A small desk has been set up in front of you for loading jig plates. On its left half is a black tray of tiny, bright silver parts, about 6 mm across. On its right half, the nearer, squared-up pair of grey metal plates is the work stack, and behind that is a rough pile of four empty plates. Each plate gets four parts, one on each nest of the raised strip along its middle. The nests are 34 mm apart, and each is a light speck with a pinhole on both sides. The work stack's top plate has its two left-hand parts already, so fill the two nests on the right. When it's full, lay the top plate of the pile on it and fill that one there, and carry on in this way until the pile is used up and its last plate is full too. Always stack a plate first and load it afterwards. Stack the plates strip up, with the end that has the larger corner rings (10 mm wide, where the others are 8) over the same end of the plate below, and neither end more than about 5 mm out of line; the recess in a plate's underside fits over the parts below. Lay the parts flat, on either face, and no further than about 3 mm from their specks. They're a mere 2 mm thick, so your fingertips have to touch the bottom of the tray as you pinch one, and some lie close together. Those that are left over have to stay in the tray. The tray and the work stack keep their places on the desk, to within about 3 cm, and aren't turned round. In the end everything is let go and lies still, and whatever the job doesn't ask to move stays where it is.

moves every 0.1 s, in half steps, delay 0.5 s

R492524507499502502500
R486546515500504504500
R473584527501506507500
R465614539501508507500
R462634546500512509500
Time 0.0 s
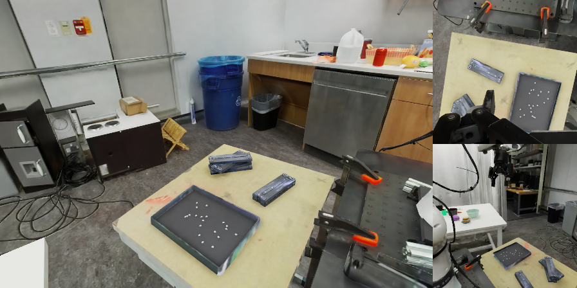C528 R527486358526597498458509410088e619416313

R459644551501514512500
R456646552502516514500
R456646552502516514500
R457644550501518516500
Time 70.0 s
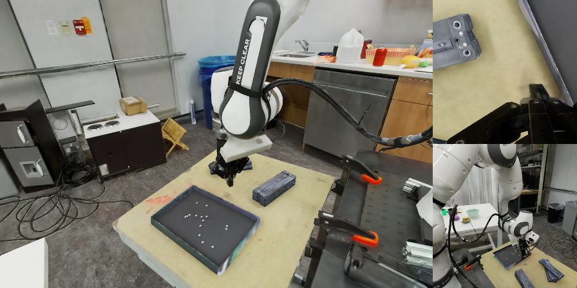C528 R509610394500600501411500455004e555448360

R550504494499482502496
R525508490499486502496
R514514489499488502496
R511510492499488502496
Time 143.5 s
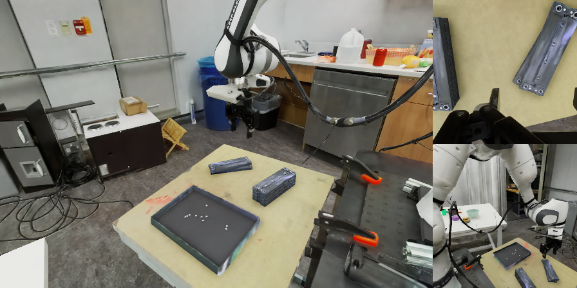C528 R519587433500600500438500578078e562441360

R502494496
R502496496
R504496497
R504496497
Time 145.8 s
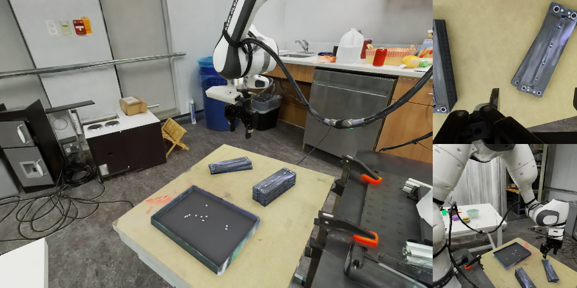C528 R517587434499600500439500580078e561443361

R477600529507528499500
R478578527506520501500
R479558523506512501500
R480548522506508501500
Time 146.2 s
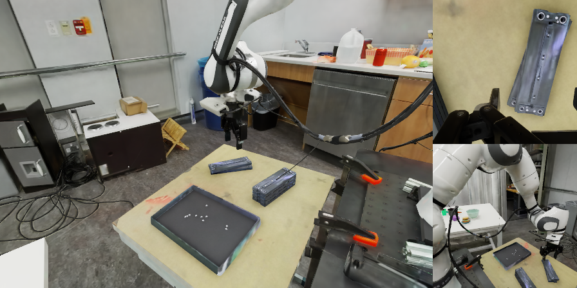C528 R512601435499600498456502590078e554453365

R484538519505508503500
R485530517505508503500
R488526516505508503500
R488524516504506502500
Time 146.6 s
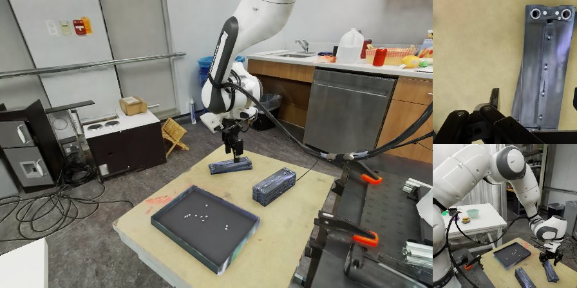C528 R511614436501600498466502594078e549463368

R488522516504506502500
R488524516504506502500
R491522513504506502500
R495518511
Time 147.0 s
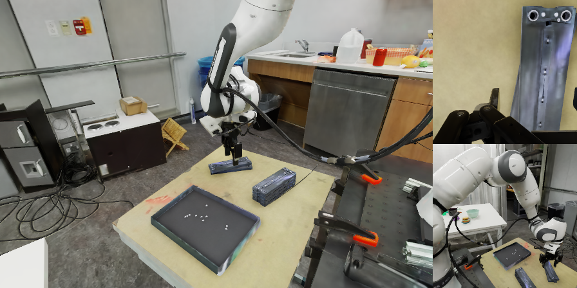C528 R510616437501600498467502594078e548466368

R498510508
R498502504
R499496502
R500494500
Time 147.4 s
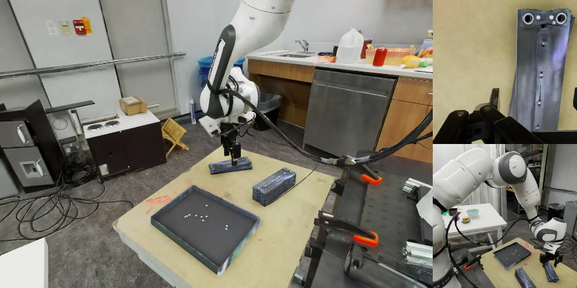C528 R509617438500600499468501595078e548467369

R502494496
R502494496
R503496495
R503496495
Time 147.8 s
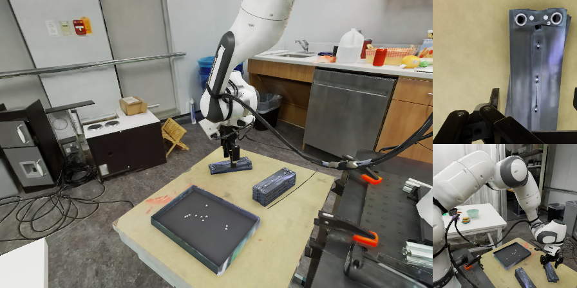C528 R509620439500600500470500595078e548470370

R504496496
R504494497
R504494497
R504494497
R504494497
R504496496
R504496496
R504498496
R504498497
hold
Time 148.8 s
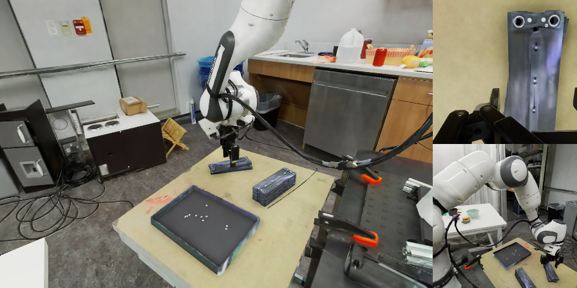C528 R508620439499600501470499595078e548470370

hold
hold
hold
R499506502
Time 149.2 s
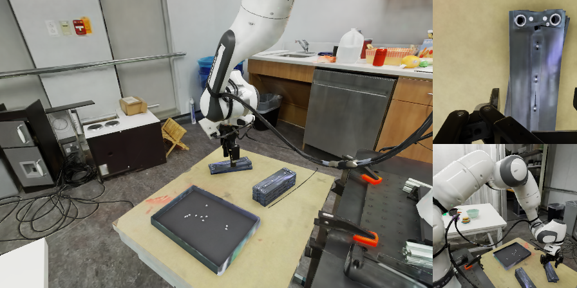C528 R509619439500600500470500595078e548469370

R499510502
R499512502
R499516502
R499516502
R498516504
R498516504
R498516504
R498516504
R496516503
R496514504
R495512506
R494508508502498501460
R493504510502498501460
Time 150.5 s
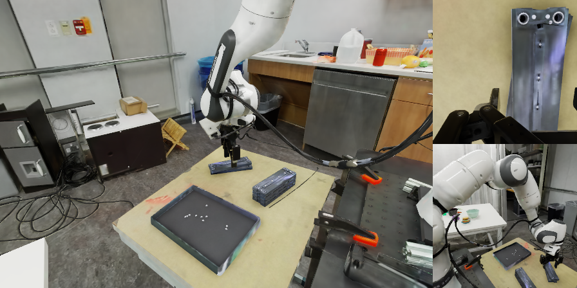C528 R509619438500600500470500595078e548469370

R494502508502498501460
R497500505502500501460
R498498504502500501460
R502498501500500500460
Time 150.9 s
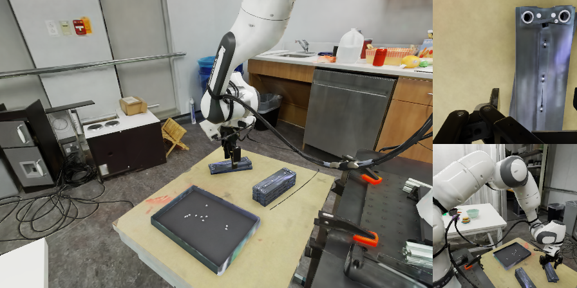C528 R510621438500600500469500595077e548470370

R502498501500500500460
R502498501500500500460
R502470501
R502442501
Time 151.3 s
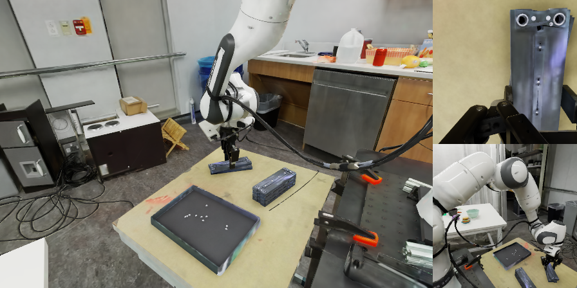C528 R509621439500600500469500595053e547471370

R504426497500490500490
R509412491500480500490
R519416476498470499490
R529426463496462498490
R538438454495456497490
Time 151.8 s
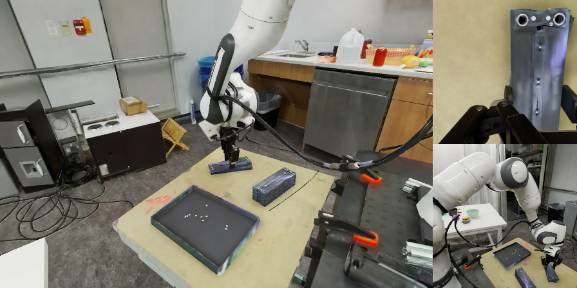C528 R509621439500600500469500595054e548470370

R542446452495450497490
R541450449496444498490
R540454451496440500490
R541456449497434501490
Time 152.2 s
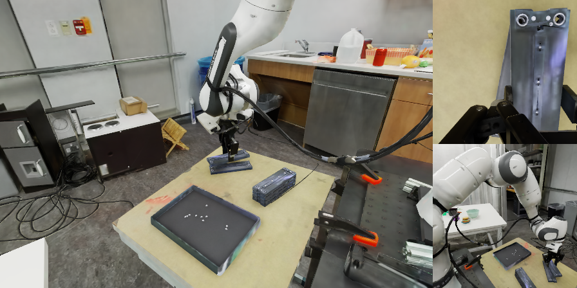C528 R507614441499600503462497592054e549466369

R541458449497428501490
R541458449497422501490
R541460449497416501490
R541462449497410501490
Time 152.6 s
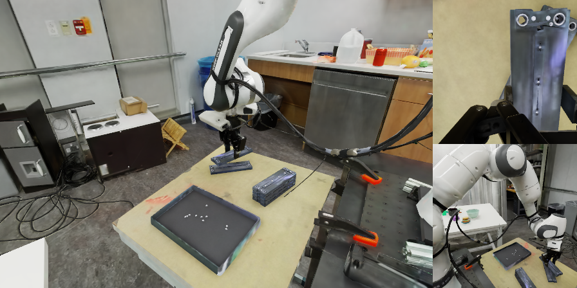C528 R511609437500600502441499581054e552459368

R543462450497404501490
R545464451498398499490
R545466451498394499490
R545468451498390499490
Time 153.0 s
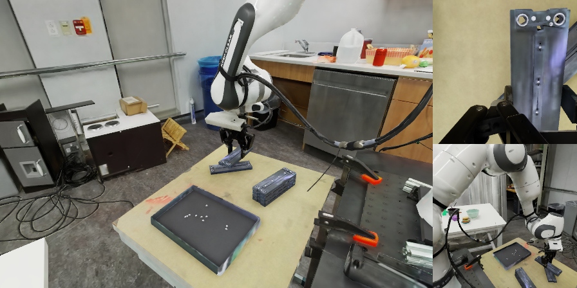C528 R515607433500600501417499555054e556454369

R545470451498386499490
R546470452498384499490
R546472453500384500490
R547472454500384500490
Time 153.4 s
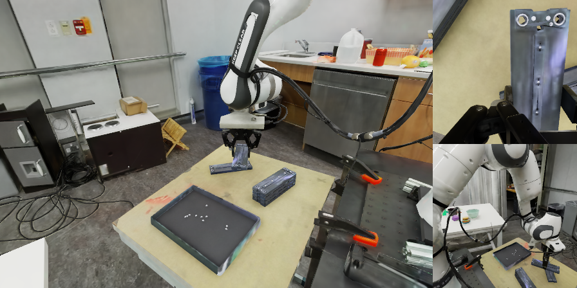C528 R519606428500600501401499511054e561450371

R547472454500386500490
R547474454498388499490
R547474454498392499490
R547474454500396500490
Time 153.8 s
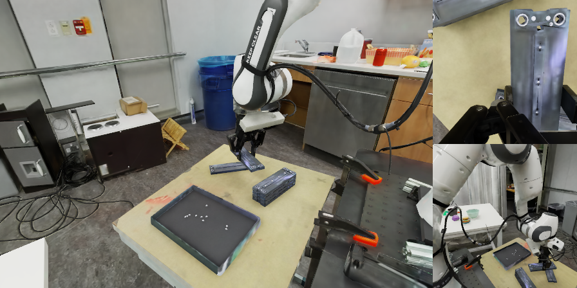C528 R523605423500600500410500456054e567447373

R546476456500400500490
R547476454501406498490
R547478454501412498490
R546478456501420498490
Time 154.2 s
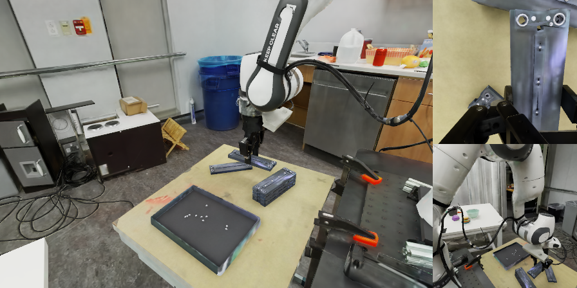C528 R527604419499600499447499415054e573445375

R546480456501426498490
R547482459501432498490
R547482459500436500490
R546486461500442500490
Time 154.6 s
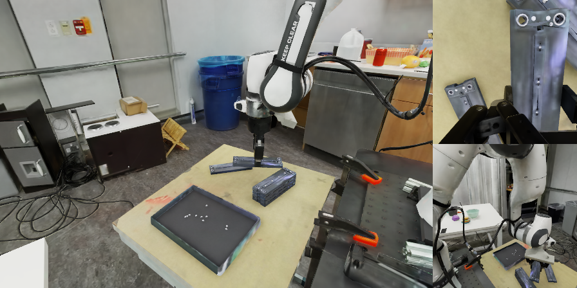C528 R531604414499600499493499400054e578443376

R546488461500448500490
R544494461503452499490
R543498463503454499490
R538506472503466499490
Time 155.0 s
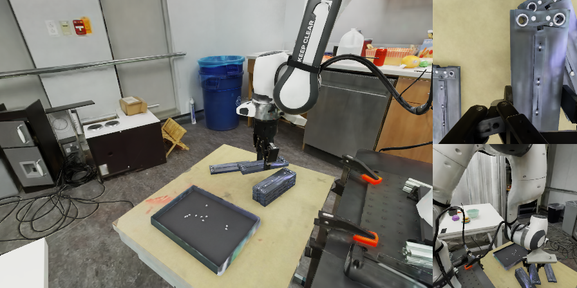C528 R536604409500600499529499404054e580442377

R531516478504476497490
R522520487502484496490
R515522487502490496490
R511516492501492498490
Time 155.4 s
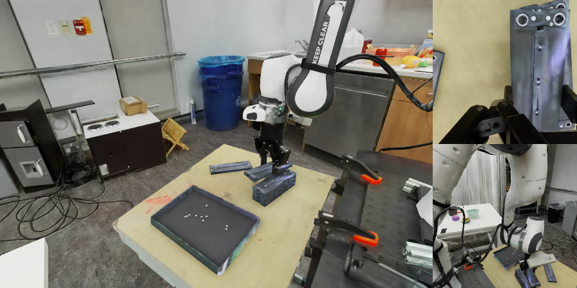C528 R540606404499600498552499415054e582442377

R510510498503494499490
R508506502
R509502504
R507500504
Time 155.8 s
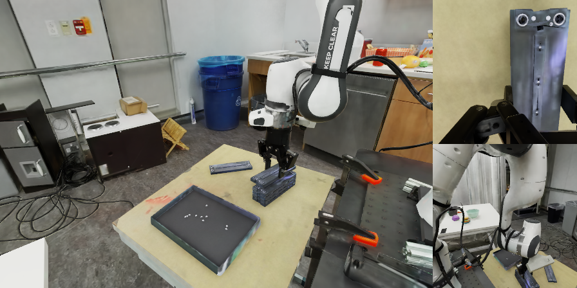C528 R543608401500600499561499421054e581443377

R507500504
R508500502
R506500501
R505502498
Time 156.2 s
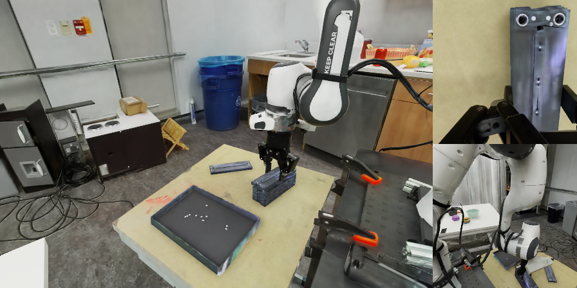C528 R543610400499600498562499421054e579444378

R504502497
R504502497
R504504497
R504506497
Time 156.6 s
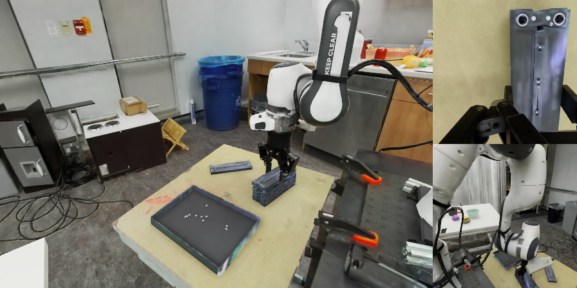C528 R544610401500600499563500422054e578444378

R501506498
R501506498
R498506499
R498504499
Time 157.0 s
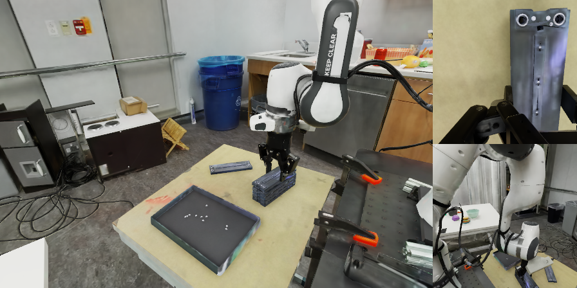C528 R544610401500600500563500423054e577444377

hold
hold
hold
hold
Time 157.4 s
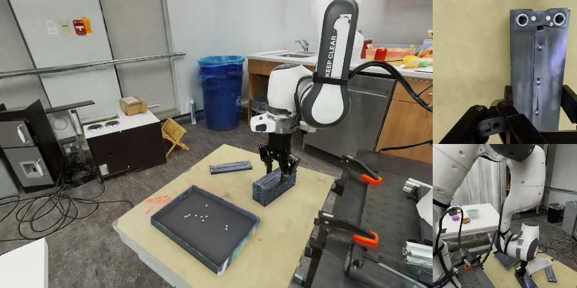C528 R544611401500600500563499423054e577445377

hold
R499502502500502500535
R499502502500502500535
R499502502500502500535
R500502500498502499528
R502502496498502499520
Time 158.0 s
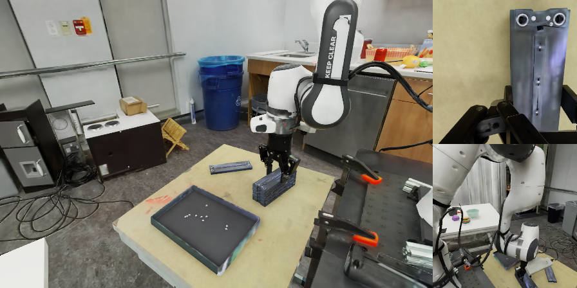C528 R544611400500600500564500423054e576445377

R502502496498500499511
R502502496
R502502496
hold
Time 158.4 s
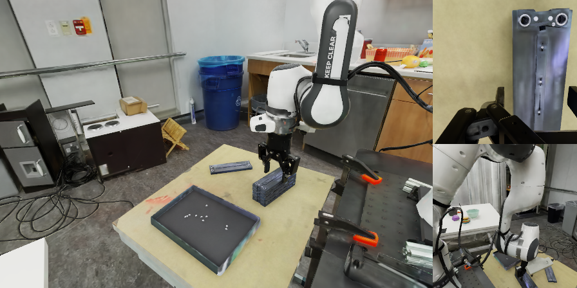C528 R544611401500600500563500423073e576445377

hold
hold
R504500502
R504500502
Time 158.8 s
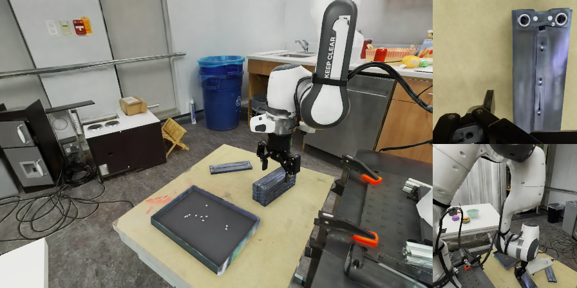C528 R544612401500600500563500422088e576445378

hold
hold
hold
R500470500
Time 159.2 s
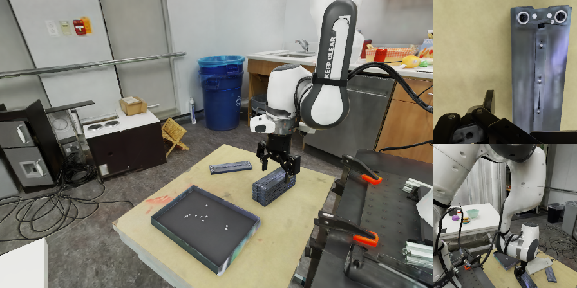C528 R544612400500600499563500422088e576446378

R502444501
R468420488500506500460
R440404477503512499460
R405416453503524499460
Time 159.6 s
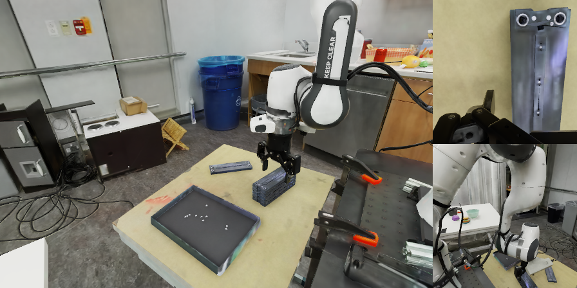C528 R544612401500600499563499422088e577445378

R379436433501534498460
R365462422499548497460
R356480422499558497460
R351496428500568496466
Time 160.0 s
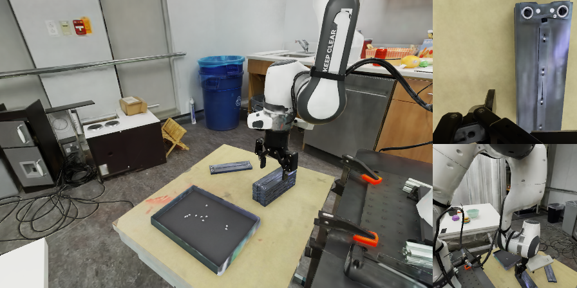C528 R541607401500600499562499421081e580443377

R348508433501576498475
R349528436499580497484
R351544439499580497493
R363572447499572497500
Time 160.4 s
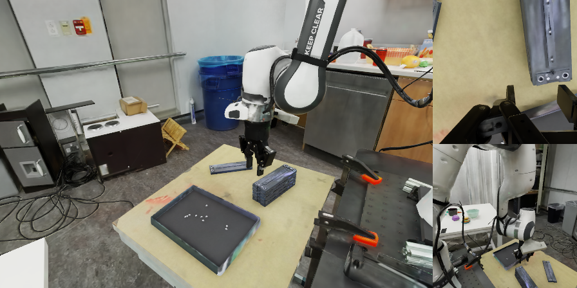C528 R523599393499600499549499413045e577438370

R371592454499566497500
R403604470501556498500
R433608482501548498500
R462594496501534498500
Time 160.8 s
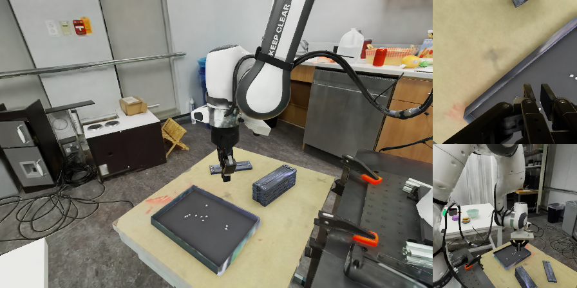C528 R500598382499600499516499401015e565441363

R476578504501522498500
R483556507502514501500
R484540505503510504500
R486526502503508504500
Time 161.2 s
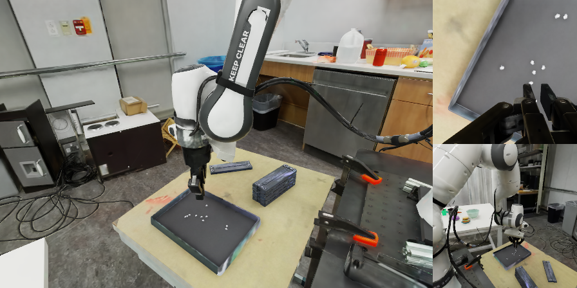C528 R483608374499600499486499401015e552451359

R487516498503506504500
R487510498503504504500
R489506499503504504500
R492506498503504504500
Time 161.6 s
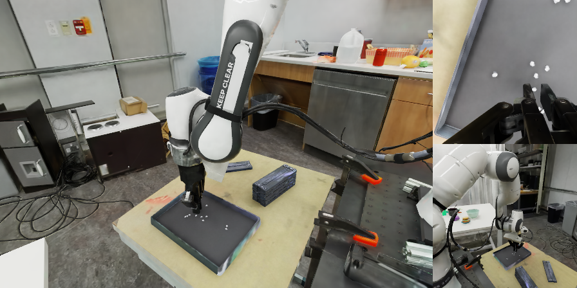C528 R480619374501600498476498403015e545461359

R492506498503504504500
R493508496504504502500
R496508496
R496508496
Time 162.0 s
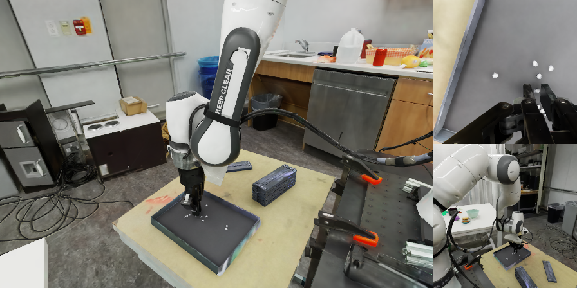C528 R480621375501600498475498403015e544463360

R496508498
R499506502
R500506504
R502506505
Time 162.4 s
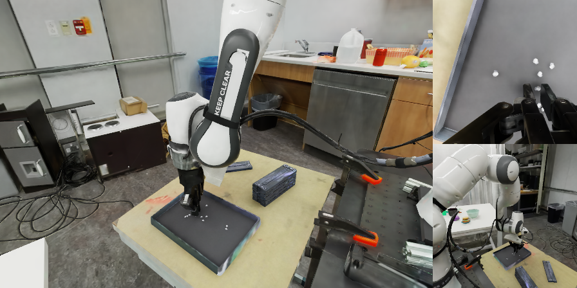C528 R479621375500600499474499403015e544463359

R500506504
R501506503
R499504502
hold
